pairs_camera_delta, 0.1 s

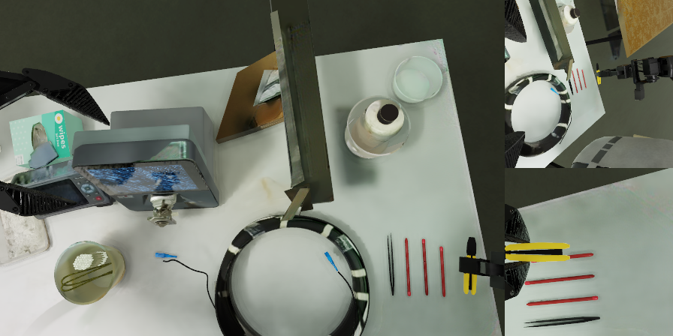R 404 180 705, 1 17 99, -99 -11 3, 19. L -176 -3 440, 82 36 45, -35 93 -12, 92. Camera 840, -7 -14 -99

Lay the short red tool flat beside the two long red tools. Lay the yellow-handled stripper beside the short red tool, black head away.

R: position x=+28 y=+21 z=+39 rotation rx=+1.2 ry=+1.9 rz=-6.9 grip=-19
